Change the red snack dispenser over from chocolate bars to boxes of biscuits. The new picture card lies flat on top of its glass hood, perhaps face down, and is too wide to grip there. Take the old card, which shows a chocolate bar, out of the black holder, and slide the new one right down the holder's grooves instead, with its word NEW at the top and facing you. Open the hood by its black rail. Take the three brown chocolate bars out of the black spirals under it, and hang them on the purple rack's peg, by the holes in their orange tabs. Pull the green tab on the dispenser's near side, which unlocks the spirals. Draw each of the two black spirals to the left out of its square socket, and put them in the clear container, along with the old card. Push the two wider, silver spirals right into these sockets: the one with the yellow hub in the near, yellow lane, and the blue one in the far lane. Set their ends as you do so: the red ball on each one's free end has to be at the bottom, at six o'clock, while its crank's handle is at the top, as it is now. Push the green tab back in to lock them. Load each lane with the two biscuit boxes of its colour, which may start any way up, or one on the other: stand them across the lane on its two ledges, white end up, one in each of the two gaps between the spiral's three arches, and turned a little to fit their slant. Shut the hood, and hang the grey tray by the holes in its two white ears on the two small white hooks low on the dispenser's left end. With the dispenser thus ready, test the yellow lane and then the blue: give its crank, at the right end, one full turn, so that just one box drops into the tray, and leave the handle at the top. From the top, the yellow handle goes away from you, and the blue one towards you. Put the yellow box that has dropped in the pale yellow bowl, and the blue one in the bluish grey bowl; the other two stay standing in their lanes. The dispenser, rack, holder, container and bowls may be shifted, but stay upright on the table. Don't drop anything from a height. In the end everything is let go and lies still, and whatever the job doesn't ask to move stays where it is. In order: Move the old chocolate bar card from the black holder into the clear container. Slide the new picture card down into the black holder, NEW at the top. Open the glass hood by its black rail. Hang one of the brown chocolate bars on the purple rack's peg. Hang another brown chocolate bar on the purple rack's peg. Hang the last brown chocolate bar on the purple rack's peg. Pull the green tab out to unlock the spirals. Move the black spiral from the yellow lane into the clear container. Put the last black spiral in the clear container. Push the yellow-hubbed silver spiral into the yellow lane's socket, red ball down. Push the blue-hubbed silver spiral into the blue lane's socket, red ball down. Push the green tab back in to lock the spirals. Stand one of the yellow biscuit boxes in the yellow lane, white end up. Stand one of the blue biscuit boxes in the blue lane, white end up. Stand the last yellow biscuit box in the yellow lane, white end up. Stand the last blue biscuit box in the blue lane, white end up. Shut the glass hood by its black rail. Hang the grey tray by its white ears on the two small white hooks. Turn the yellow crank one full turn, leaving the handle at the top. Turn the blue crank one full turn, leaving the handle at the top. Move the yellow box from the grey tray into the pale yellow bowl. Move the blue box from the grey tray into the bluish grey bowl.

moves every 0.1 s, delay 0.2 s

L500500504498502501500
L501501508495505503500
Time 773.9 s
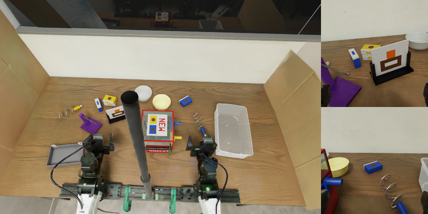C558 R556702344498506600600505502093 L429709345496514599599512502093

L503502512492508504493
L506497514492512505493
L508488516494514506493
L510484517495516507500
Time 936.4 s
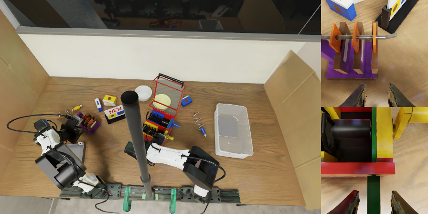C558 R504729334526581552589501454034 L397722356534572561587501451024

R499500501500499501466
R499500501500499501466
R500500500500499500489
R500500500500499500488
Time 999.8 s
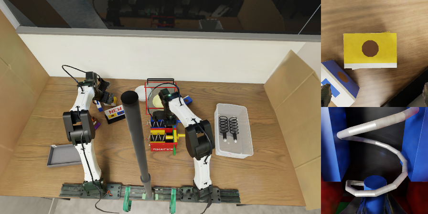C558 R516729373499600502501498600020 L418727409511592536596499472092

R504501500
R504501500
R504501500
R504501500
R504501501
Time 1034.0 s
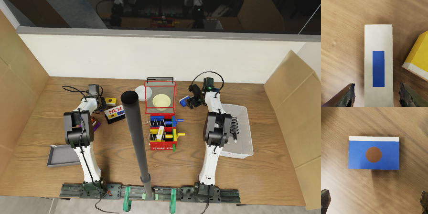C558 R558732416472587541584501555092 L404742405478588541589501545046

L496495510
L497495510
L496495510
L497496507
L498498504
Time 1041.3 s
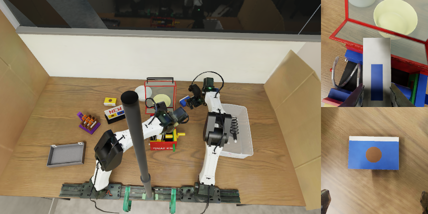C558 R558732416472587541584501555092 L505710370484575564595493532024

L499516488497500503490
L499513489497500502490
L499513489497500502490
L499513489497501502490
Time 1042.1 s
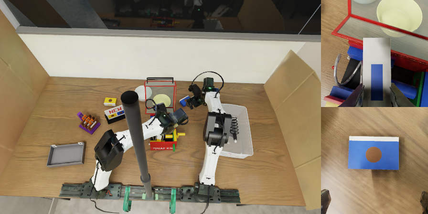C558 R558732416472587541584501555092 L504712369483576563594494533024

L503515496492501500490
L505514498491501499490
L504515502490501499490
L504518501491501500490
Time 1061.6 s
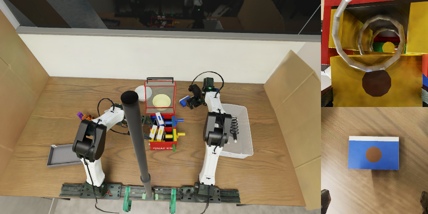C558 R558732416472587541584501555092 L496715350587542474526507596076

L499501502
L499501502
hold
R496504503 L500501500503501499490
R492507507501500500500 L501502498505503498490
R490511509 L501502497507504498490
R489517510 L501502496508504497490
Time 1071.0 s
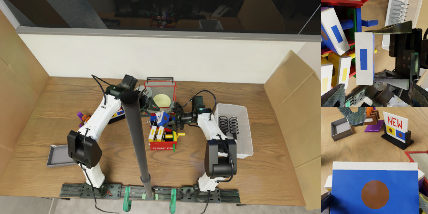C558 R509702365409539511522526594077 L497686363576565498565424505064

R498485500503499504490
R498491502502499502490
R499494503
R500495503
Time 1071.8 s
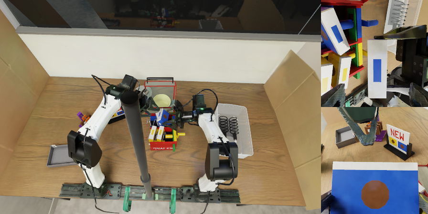C558 R508696365407534511519523595077 L497686363576565498565424505064

L502506499499501500500
L505511498497501501500
L509515497497502502500
L513518497497502502500
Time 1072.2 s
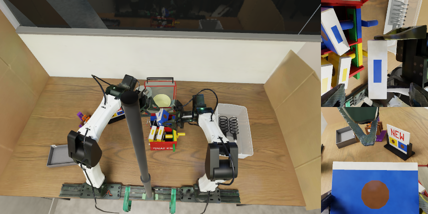C558 R508696365407534511519523595077 L498687362576565498565424504064

L509518499496500502500
L508519499495499503500
L507518500496499503500
L508517500496499503500
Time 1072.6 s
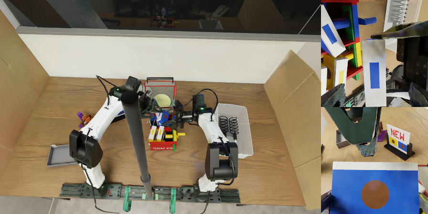C558 R508696365407534511519523595077 L501689361576565496565424502064

L506516500495499503500
L506514502496498502500
L507512503498498502500
L508511503498498502500
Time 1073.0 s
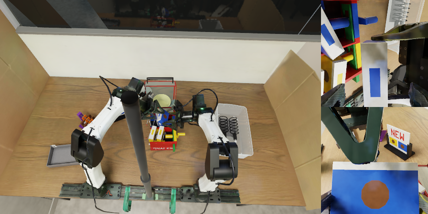C558 R508696365407534511519523595077 L504691361575566496566425502064

L506511502498498502500
L504511502497498502500
L501511501496498502500
L500511501496498502500
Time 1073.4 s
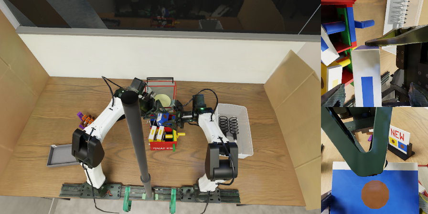C558 R508696365407534511519523595077 L506691362575566498566425500064

L500511501496499502500
L500511501497499502500
L500509501497499501500
L500505500
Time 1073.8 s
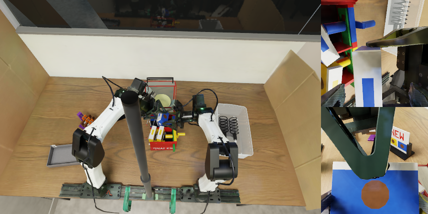C558 R508696365407535511520523595077 L506692362575566497566425502064

hold
hold
hold
L500500500500500500460
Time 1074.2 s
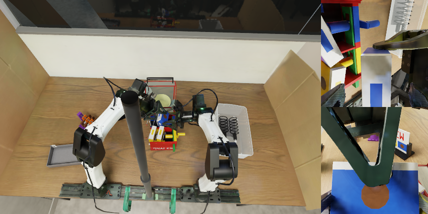C558 R508696365407535511520523595077 L506693362574567497567426504064

L500501500500500500460
L500501500500500500460
L500500500500500500475
L500500499500500500476
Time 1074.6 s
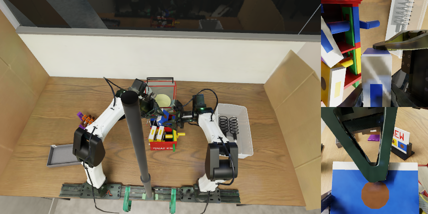C558 R508696365407535511520523595077 L506693362574567497567426504024

L500500499500500500476
L500500500500500500476
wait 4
R500501500500500500516
R500501500500500500516
R500501500500500500514
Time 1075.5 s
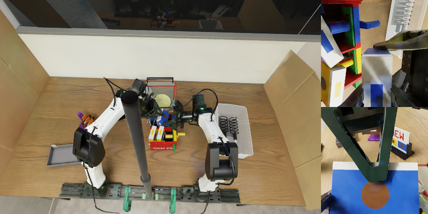C558 R508696365407535511520523595078 L506693362574567497567426504024

L501498500
L501497500
L501497499
R508498499 L501497500
R515495499 L501497500
R524491500 L500497500
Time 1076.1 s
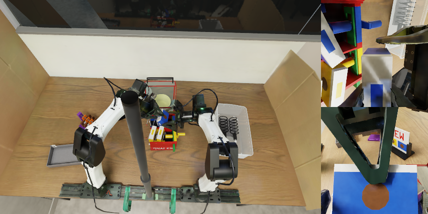C558 R508696364407535510519524595092 L506694362574567497567426504024

R532489503504500501500 L500497500
R534489503507500501500 L500497500
R534488503509499501500 L500497500
R533489502510498500500 L498498501502498503490
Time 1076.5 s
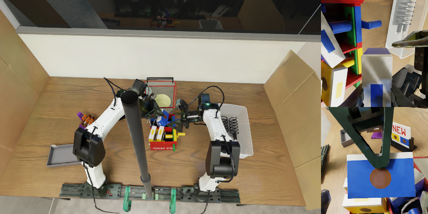C558 R517693363407535509520530593092 L506694362574567497567426504024

R532490503511498500500 L496498502504496507490
R523494504511498500500 L491498505508491515490
R515498504510498499500 L486495507512487522490
R509500502507499499500 L481489511516483526490
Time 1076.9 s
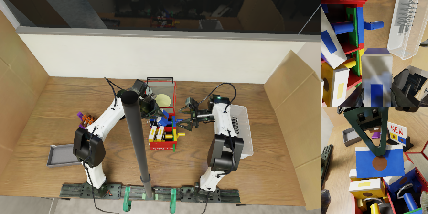C558 R527689362406534510520528594092 L506696362570572499572430505024

R507501500503500499500 L477480516520480528490
R506502500 L474476518522479529490
R505502500 L471478520523478530490
R505502500 L469485521523477530490
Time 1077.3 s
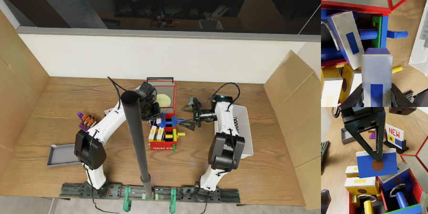C558 R528688363406534510518522596092 L503698362546587515588452508024

R505502500 L468489521523477531490
R505503500 L468495520521477529490
R504503500 L470499521521478528490
R502503500 L474507520517482522490
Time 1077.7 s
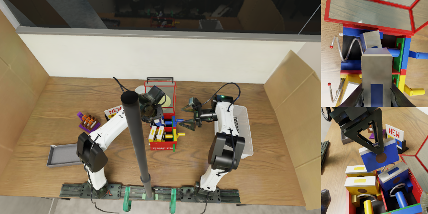C558 R528688363407534511519522596092 L498698365516592536596477515024

R501502500 L477512516513486518490
L480518512508490513490
L484523508505493510490
L489522506501494507490
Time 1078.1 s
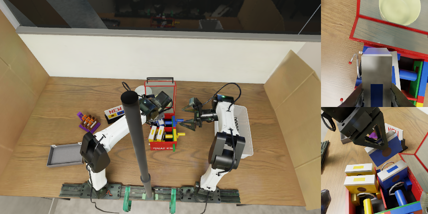C558 R529688363407534511519522596092 L494701369498588548596489525024

L492518505497495506490
L495513506495496504490
L497509507495496502490
L500500508499497500490
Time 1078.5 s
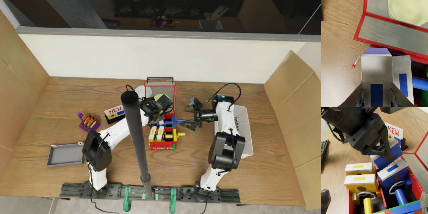C558 R529689363407535511519522596092 L493709368492590544596495528024

L497495507
L495493507502497501490
L494494508502497501490
L494494508502497502490
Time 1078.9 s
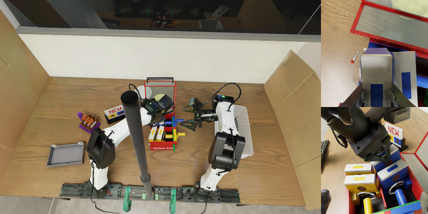C558 R529688363407535511519522596092 L495711368493591541596495528024

L494495508502498502490
L494495507503498502490
L495496505503498502490
L496497504
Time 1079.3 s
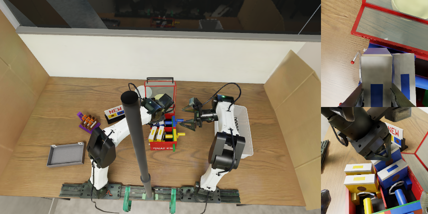C558 R529688363407535511519522596092 L494710369493591541596495529024

L498497503
L499499502
hold
hold
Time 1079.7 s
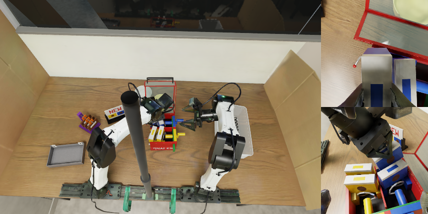C558 R529688363407535511519522596092 L493709370491590543595495530024

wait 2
L499505500498500500490
L499509501497499500490
L500511501
L501512499
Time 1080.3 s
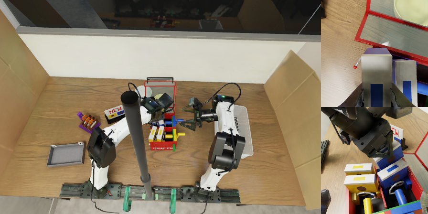C558 R529688363407535511519522596092 L493710371490590542595496531024

L503509496
L502509492
L501510488496501500490
L501510486496501500490
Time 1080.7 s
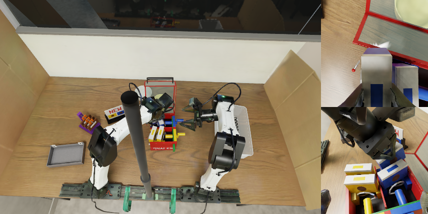C558 R529688363407535511519522596092 L493711372490590542595495532024

L501508486496501500490
L500509486496501500490
L501508486496502500490
L501508487496502500490
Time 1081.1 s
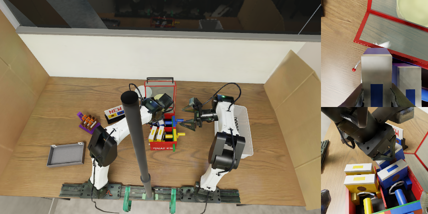C558 R529688363407535511519522596092 L493712371490590542594496533024

L502507488495502499490
L502508489494502499490
L502510490492502499490
L502511493491502499490
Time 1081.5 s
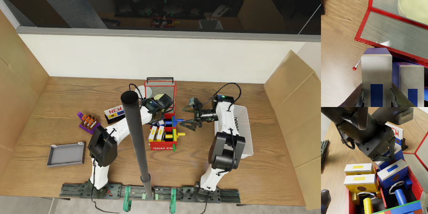C558 R529688363407535511519522596092 L493713370490591539594497533024

L504510496490502499490
L504508500490502498490
L505505499493503497490
L505503497495503497490
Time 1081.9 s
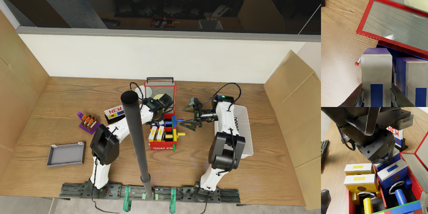C558 R529688363407535511519522596092 L492716370488594532594500534024

L504501496497503498490
L504501496498503499490
L503501496498503499490
L503501496498503499490
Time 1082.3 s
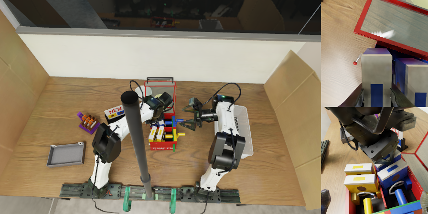C558 R529688363407535511519522596092 L493716370490595530594499534024

L503501497498503499490
L502501497
L502501497
L502501497
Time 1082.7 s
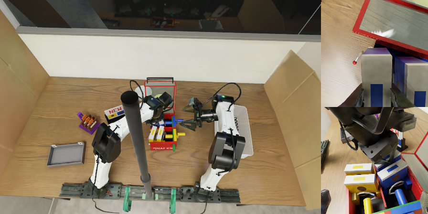C558 R529688363407535511519522596092 L493716370490595530595499533024

L501501497
L501501498
L501501498
L501501498
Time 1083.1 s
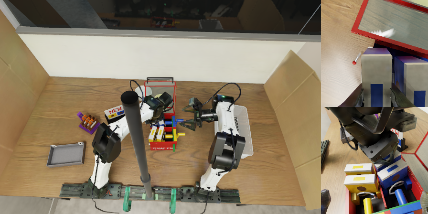C558 R529688363407535511519522596092 L493716370490595530595500532024

L501501498
L500501498
hold
hold
hold
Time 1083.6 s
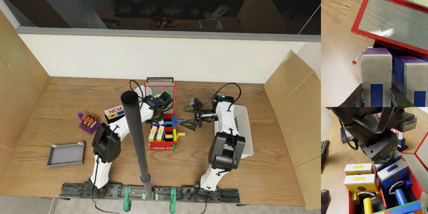C558 R529688363407535511519522596092 L493716370491595529595499532024

L500501500497500501490
L500501501495501501490
L503501504494502501490
L504502505493503500490
L504501504495502500514
L504501503498502499511
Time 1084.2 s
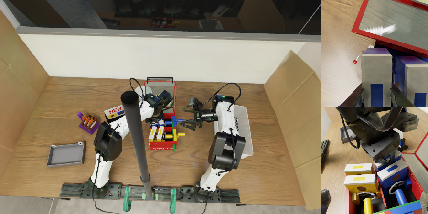C558 R529688363407535511519522596092 L493716370490597524595502531024

L504500503500501499509
L502500505
L501500506
L501500506
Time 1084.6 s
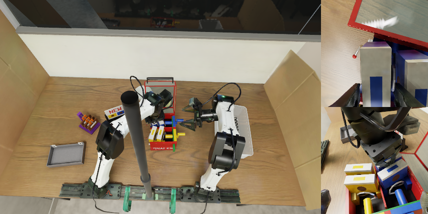C558 R529688363407535511519522596092 L494717369492598519596502530035

L501491504
L501483500
L500473496
L501467494
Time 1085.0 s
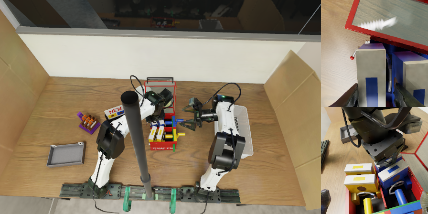C558 R529688363407535511519522596092 L494714369492598520596502529035

R498498504503500498500 L501470493
R497496509506500495500 L500476493
R494491517511501489487 L491487492
R491486521514502484487 L484495491502499502500
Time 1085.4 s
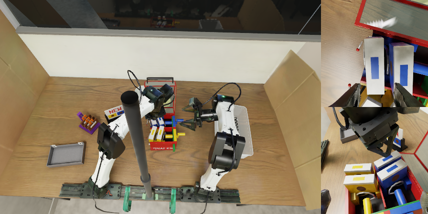C558 R529688365407535512520519596092 L494703367493598520596501528035

R487477523517503479480 L475499487
R487470525520505475486 L469495484502501502500
R488468529522506472480 L463490482503502501500
R490470531523507470485 L459491483504502501500
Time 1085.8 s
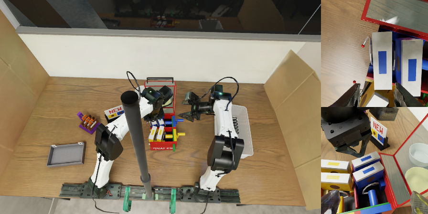C558 R526683375415548522521492597066 L491705364491598520596503527035

R491475536525508469479 L456494480503502501500
R492478541527509469486 L455497479503503502500
R491485548527510469487 L452499476502504502500
R491492554526510470493 L449500475502504502500
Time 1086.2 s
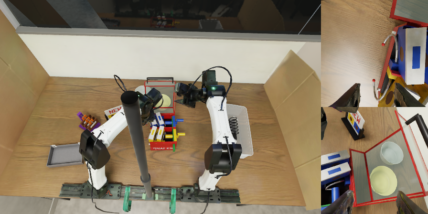C558 R521671387432561541517459589039 L479704360493597523597501526035

R492503553521510472500 L445500472502505502500
R494507550519509475500 L443502470502506502500
R496507540515507480500 L438503466502507501500
R497506532512505484500 L434505463502508501500
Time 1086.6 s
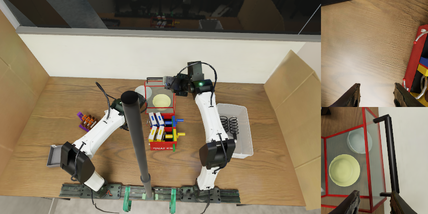C558 R514669404453564561507434575032 L458704352493596527597501524035

R497506524508504489500 L435506463502510501500
R495506520506503493500 L440508464501511501500
R496504513504502495500 L449509467500512501500
R497500507504501497500 L455510470500513501500
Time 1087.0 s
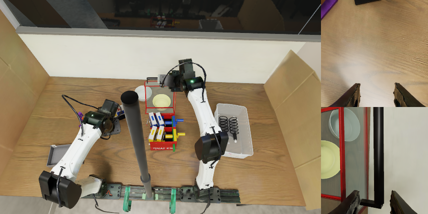C558 R514672411461564566503429571032 L437704343493595530597500523035

R498496504504501497500 L462510473500513501500
R498495502504501498500 L466510475500513500500
R498496501503501498500 L470510477501513500500
R497497501503500498500 L472510478501513499500
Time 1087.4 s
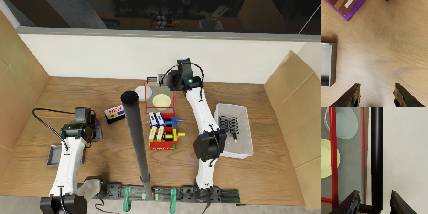C558 R514673413462564567502429570032 L420705336493595532598501520035

R498498499 L474509479501513499500
L475509480501513499500
L475510479501513498500
L475511479501512498500
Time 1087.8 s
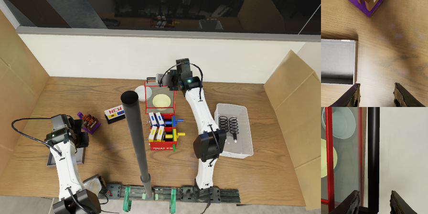C558 R513673413463563568501427568032 L406706330493594534599501516035

L472510479502513498500
R500499498 L469509480503513498500
R500497498 L461506479504514499500
R500496498 L454501480506514501500
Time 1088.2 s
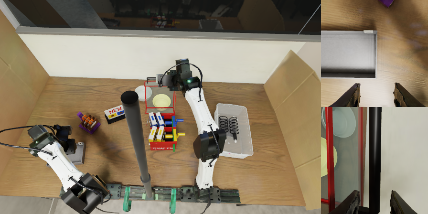C558 R513674413464564568501427569032 L393710322498595533599498513035

R500496499 L449499479507514503500
R500496499 L448499479507514503500
R500496499 L459499484507513503500
R500496499 L469498489506511503500
